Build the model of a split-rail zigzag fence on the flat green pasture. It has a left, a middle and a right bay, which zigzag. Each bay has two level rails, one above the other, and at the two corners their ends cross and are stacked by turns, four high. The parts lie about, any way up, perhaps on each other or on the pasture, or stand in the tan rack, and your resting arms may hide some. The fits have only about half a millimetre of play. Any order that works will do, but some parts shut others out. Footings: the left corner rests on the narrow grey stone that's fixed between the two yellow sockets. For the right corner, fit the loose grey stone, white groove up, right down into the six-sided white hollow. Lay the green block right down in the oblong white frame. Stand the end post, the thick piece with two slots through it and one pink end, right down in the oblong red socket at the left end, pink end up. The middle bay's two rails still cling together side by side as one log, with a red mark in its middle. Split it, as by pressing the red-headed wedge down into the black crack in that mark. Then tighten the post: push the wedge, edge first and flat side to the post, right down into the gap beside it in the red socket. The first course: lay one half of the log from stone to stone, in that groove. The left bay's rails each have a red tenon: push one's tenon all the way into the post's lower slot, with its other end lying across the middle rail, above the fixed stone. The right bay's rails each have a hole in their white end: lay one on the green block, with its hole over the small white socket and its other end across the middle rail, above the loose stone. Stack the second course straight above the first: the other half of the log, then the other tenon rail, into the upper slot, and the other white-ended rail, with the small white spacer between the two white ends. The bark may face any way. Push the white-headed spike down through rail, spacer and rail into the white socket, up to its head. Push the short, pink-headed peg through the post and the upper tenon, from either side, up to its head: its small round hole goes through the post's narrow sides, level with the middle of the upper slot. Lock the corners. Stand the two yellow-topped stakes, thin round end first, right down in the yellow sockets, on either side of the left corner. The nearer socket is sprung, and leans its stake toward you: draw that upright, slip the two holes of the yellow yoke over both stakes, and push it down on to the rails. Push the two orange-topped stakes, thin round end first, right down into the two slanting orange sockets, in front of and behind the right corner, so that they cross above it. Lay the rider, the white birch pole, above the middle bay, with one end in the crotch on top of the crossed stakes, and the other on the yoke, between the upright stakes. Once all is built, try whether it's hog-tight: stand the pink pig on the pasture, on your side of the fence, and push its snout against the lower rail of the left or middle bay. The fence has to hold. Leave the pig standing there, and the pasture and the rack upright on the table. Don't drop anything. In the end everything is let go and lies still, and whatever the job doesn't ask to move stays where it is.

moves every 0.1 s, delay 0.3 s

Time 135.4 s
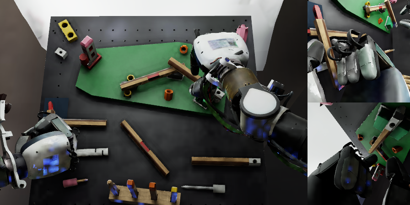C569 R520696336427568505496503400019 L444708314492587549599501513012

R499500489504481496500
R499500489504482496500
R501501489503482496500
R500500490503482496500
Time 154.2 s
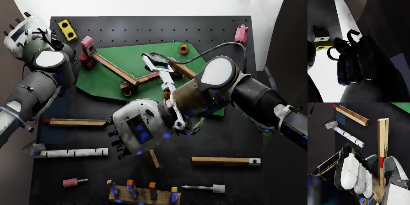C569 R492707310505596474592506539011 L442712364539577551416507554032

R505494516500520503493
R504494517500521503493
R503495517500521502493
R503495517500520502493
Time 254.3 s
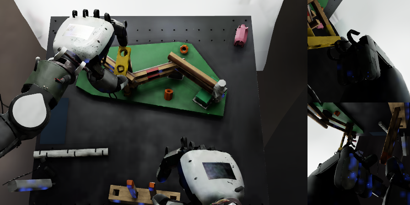C569 R502678278407534512488500401019 L483679340575565511501482598056

L500498503
L500498502
L500498502
L500498502
L500498502
L499498501
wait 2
L500499501
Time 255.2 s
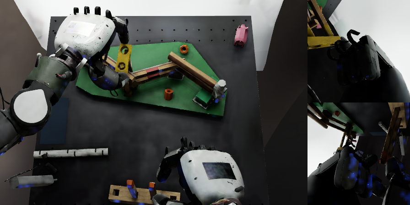C569 R502678278407534512488500401019 L484679341575565511501482598056

L501499501
L501501501493500501490
L501504502486501501490
L503505502483501500490
L504506503484501499490
L505509502490500498490
L503512501497499498490
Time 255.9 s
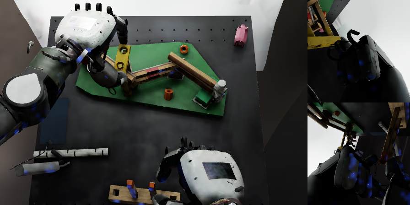C569 R502678278407534512488500401019 L483680342573569503502494600056

L502518498
L500525496
L500525496498502502490
L500523496498502502490
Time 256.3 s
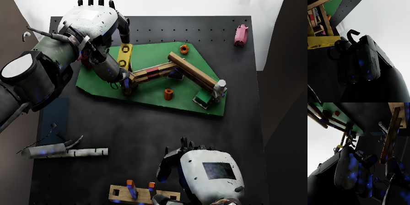C569 R502678278407534512488500401019 L484682343574567497501503600056

L501519497
L500514497
L500512497
L500511497
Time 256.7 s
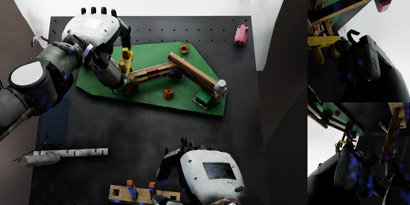C569 R502678278407534512488500401019 L484688343573568496501504600056

L500513497
L500514497
L500514497
L500511496
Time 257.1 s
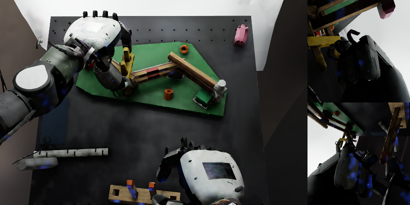C569 R502678278407534512488500401019 L484691343573568496502504600056

L500508497
L500506497
L500505497
L500505497
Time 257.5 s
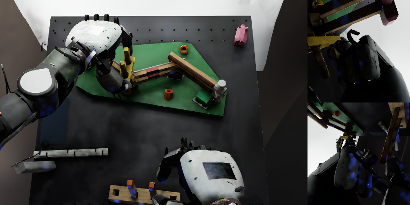C569 R502678278407534512488500401019 L484694343573568496502504600056

L500505497
L500504497
L500502498
hold
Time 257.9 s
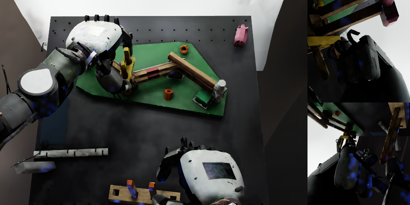C569 R502678278407534512488500401019 L484694343573568495502504600056

hold
R499503500
R498506501
R497509501
R497510502
R497510502
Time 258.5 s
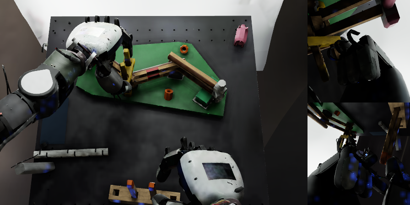C569 R501678277407534511488500401019 L484695343573568495502505600056

R496510501
R496511501
R496511501
R496511501
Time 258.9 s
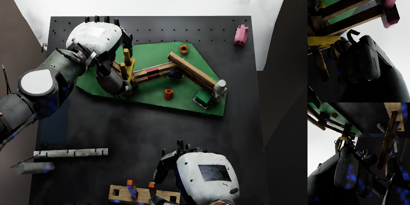C569 R500681278407534511488500401019 L484695343573568495502505600056

R496510501
R496510501 L500500501
R497510501 L501499501
R498507501500501500479 L501499501500500500518
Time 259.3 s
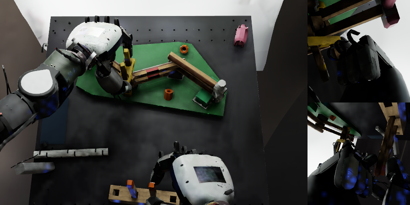C569 R499685278407534511488500401019 L484695343573568495502505600056

R499503501500501500479 L501499501501500500518
R500501502500500500489 L501499501501500500509
R501500502500500500495 L502498500500500500507
R501500502500500499495 L502497501500500499505
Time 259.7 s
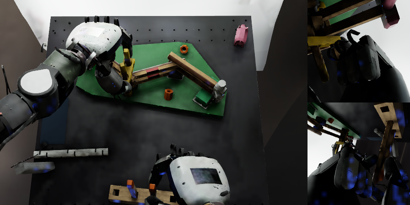C569 R498688278407534512488500401012 L484695343573568495502505600058

R500501502500500499495 L503496501
R500500501 L501498501
R501495501 L501493501
R501490501 L501489501
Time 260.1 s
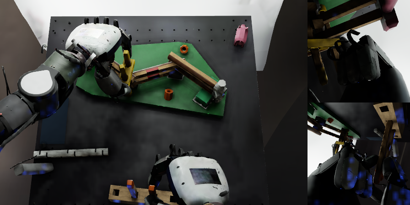C569 R497688278407534511488499401010 L483696343573569495502505600062

R500486500 L501485502
R500484500 L501485501
R500484500 L499485501
R500484500 L498485501
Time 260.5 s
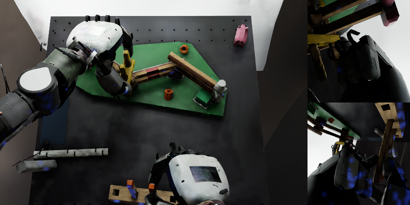C569 R498686278407535511487499401010 L484694343572569494503505600062

R500485500 L498489501
R500487500 L499494501
R500489500 L498498500
R500490499
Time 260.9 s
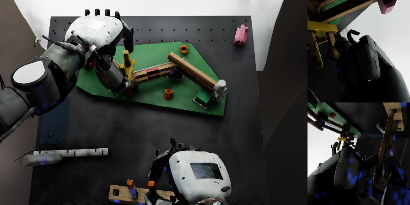C569 R498681278407535511487499401010 L485689343573569494503505600062

R500490499
R500491499
R500492499
R500495499
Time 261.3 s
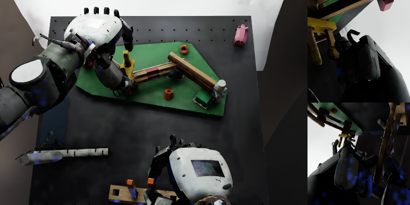C569 R498677279407534512487499401010 L485688343573568494503505600062

R500498499
hold
hold
hold
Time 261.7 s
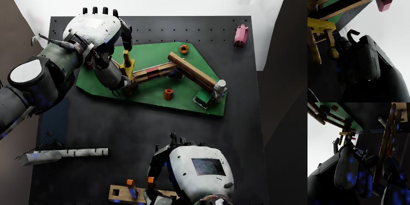C569 R498675279407534512487500401010 L484688343573568495503505600062

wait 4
R501496510495507499495 L494499499500500504496
R502493521490513498495 L488498497500500509500
R501491534491514499495 L484499493499500510491
R500493540493512500495 L481501489499499510492
R501497538494511499495 L482503488499499509495
R502499538494510499495 L481507483499500510487
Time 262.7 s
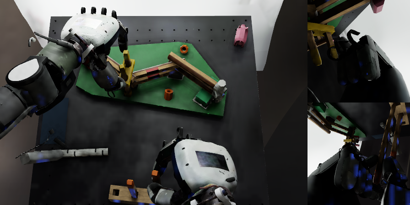C569 R499675282409538517477490403010 L481688342567574494503505600062

R502501539494509499495 L480510479499500511488
R503502541494510499495 L479512475499500513493
R502500527496507499495 L485509483499500508500
R501501527496506499495 L486511481499500508490
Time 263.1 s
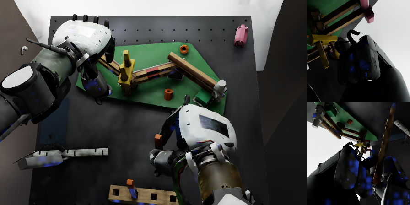C569 R501674294413541525465483408010 L475689338558582494502506600053

R502504532495507499495 L484514477499500510489
R503504540494509499495 L482518470498500512493
R502501527497506499495 L488512479499500508500
R501502527497505500495 L489512479499500508491
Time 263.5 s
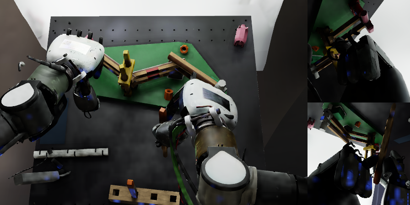C569 R503675305416545531456476413010 L469692331546589494501506600042

R501505531495506499495 L486516476499500510491
R503506540494509499495 L485520469498500512494
R502503528496506499495 L490514478498500508500
R500503526496506499495 L492513481499500507500
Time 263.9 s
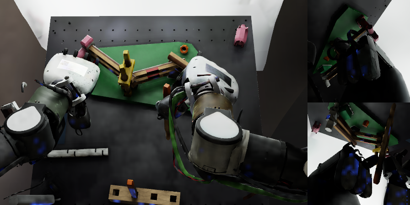C569 R505677318420549535447471420010 L462698322533594494500506600031

R500505531495507499495 L490515480499500510500
R502506539494509499495 L488519474498501512500
R501504527496507499495 L495513482498501507500
R500505526495507499495 L499512486498501506500
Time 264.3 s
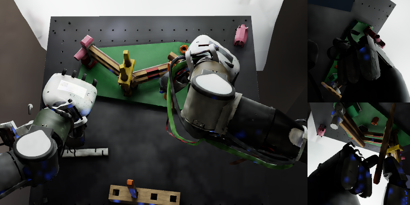C569 R507678329424552538440466427010 L458703314521598494498507600027

R500508527494508498495 L498512488499501507500
R500507530495509499495 L498512488499501507500
R500505522496506499495 L500510490499501505500
R499506517496505499495 L501508493499501504500
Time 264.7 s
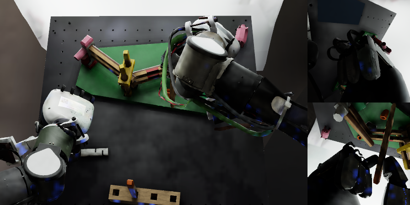C569 R509680340429556542433462436010 L454707309510599493497507600027

R498506515496506499495 L500507494499501504500
R498506514496506499495 L500507494499501504500
R498505511496505499495 L501506495499501503500
R498503506498503499495 L501505496
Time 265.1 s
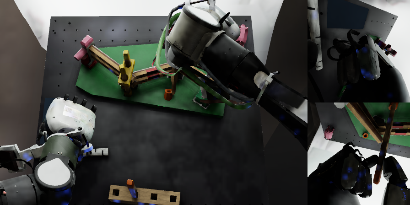C569 R510682348433559544428460443010 L453710306504600493496508600027

R498504505498503499495 L501503498
R499505504496504499495 L501502499
R499506506496505499495 L501502499
R499506506496506499495 L501502499
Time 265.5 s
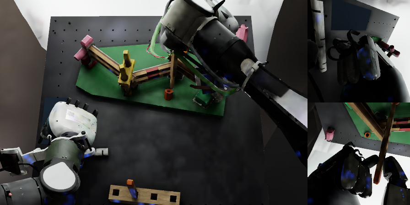C569 R510683353436562546424459450010 L453712304501600492496508600027

R498506505496505499495
R497504502498503499495
R497502501
R498501500
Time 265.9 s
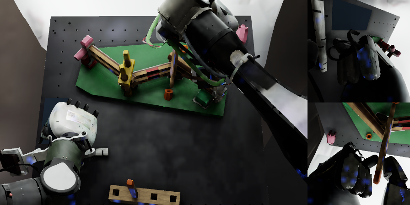C569 R511685355439565546421457457010 L453712304500600492497508600027

hold
hold
hold
hold
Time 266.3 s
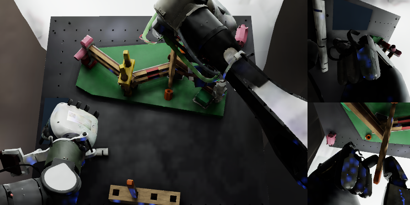C569 R510685355440566546420457459010 L453712304500600491497509600027

hold
hold
hold
R501503499
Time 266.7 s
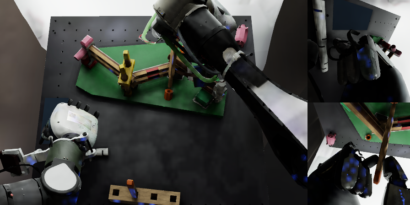C569 R510686355441566546420457459010 L453712304500600491497509600027

R502505497501501500495
R502506497
R501506495
R502505496
R502505497
R501507496
R500508494
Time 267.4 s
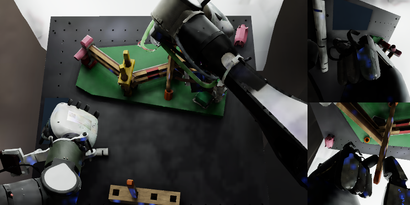C569 R509688354441565547420457459010 L453712304500600491497509600027

R501507494
R501507495
R501506495
R501506495
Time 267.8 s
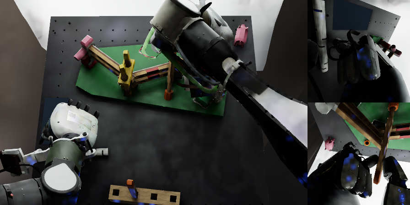C569 R509690352441565547419457459010 L453712304500600491497509600027

R501506495
R501504497
R501502499
hold
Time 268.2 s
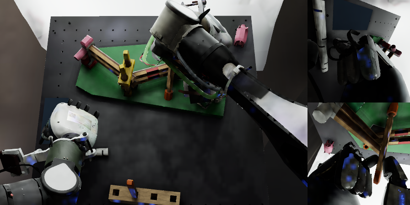C569 R509693351441565547419457459010 L453712304500600491497509600027

hold
R501499500 L493491500
R501499501 L486483500
R501499501500500500517 L482481501
R500499501501500500517 L482482502
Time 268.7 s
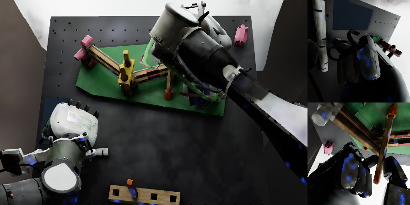C569 R509693350441565547419457459010 L453712304500600491498509600027

R503495499501500500513 L485486501
R505491497500500500508 L490489500
R510485495500500500506 L495494501
R512479494500500500505 L498497501
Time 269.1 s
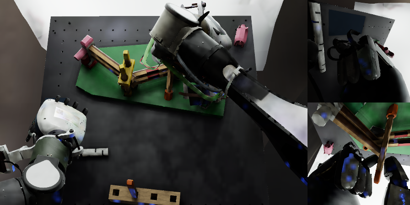C569 R509693350441565547420457459013 L448707304499600491497509600027

R509482492502493497505
R505488492505487494500
R501492490506483493500
R498494488505482493500
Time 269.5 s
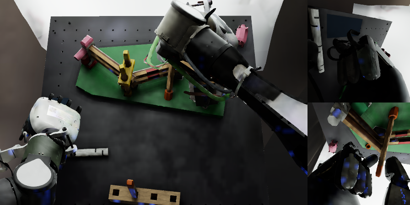C569 R511689348441566547419457459016 L446705304499600491497509600027

R498494487506482493500
R498493486506482493500
R497494484505482493500
R496494483506482493500
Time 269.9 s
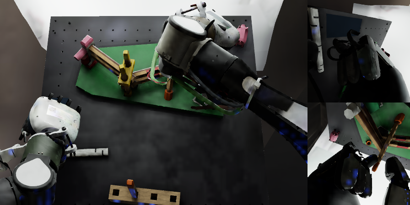C569 R512685345439569539426468441016 L446705304500600491497508600027

R495493482506482493505
R495493480505482493505
R494494479505482493500
R494494478506482493500
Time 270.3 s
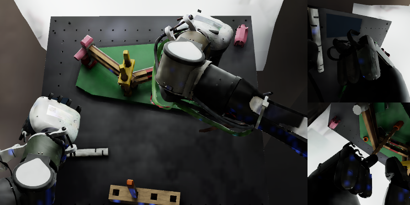C569 R510683338439574528442483420017 L446705304500600491497509600027

R494494477506482493500
R494494477506482493500
R493494476505482493500
R493494476505482493500
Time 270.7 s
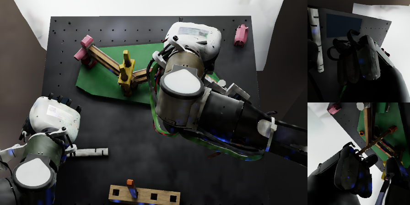C569 R508680331442579519462495407017 L446705304500600491497509600027

R492494476506482493505
R492494475506482493505
R492495474505482493500
R492495474505482493500
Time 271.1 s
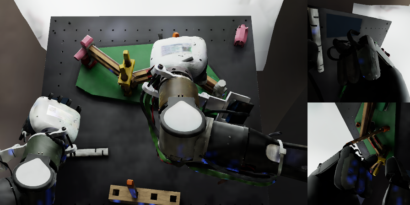C569 R505678322447584511486505401017 L446705304500600491497509600027

R492495475505482493500
R492496475505482493500
R491496475506482493500
R491496475506482493500
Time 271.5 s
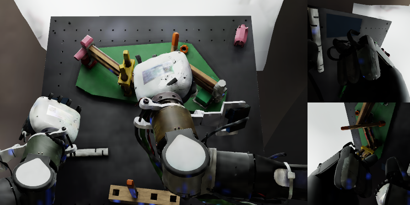C569 R502676313455589506512512401018 L446705304500600491497509600027

R492496474505482493500
R492496475505482493500
R492496476505482493500
R492496477505482493500
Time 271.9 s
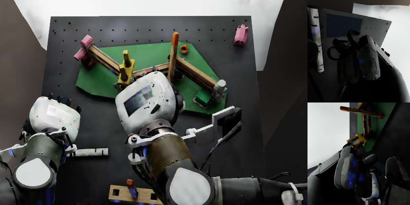C569 R498674304464593503537517409018 L446705304500600491497509600027

R493497477505482493500
R493497478505482493500
R493498479505482493500
R493499479505482493500
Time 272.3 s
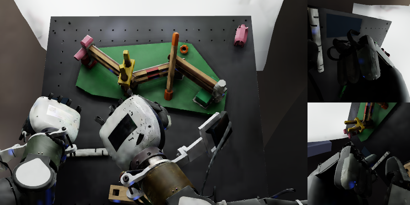C569 R495673297473596502557518420018 L446705304500600491497509600027

R494499481505482493500
R495500482504483493500
R497500488502490497500
R497500490502490497500
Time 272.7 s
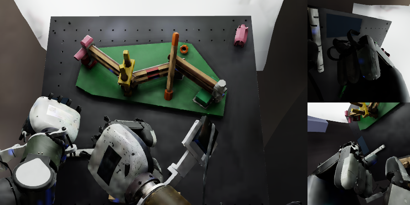C569 R492672289485599506579515441018 L446705304500600491497509600027

R498500491504488495500
R498501491503490496500
R498502491502490496500
R498502492503489495500
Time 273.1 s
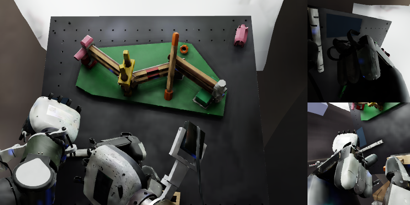C569 R491672285491599508588512455018 L446705304500600491497509600027

R498501493503489496500
R498502493503487495500
R499504493504485493500
R500503495502491496500
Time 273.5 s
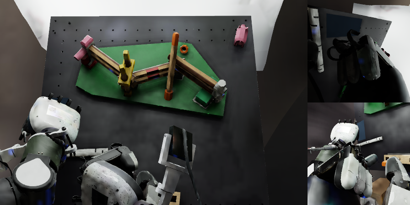C569 R489672282498599513596506471018 L446705304500600491497509600027

R501501498
R501500500
hold
hold
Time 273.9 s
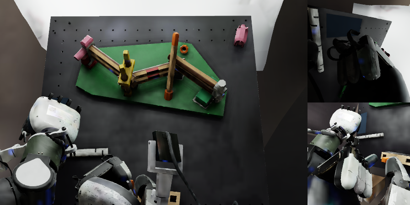C569 R489674279503599517599500487018 L446705304500600491497509600027

hold
R499503499
R498507499
R499510499
R499512499
R499512499
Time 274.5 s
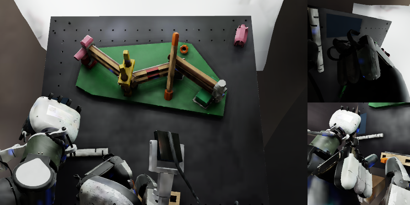C569 R489674280502599517599500486018 L446705304500600491497509600027

R499512499
R499511500
R499510501
R499506500500499500480
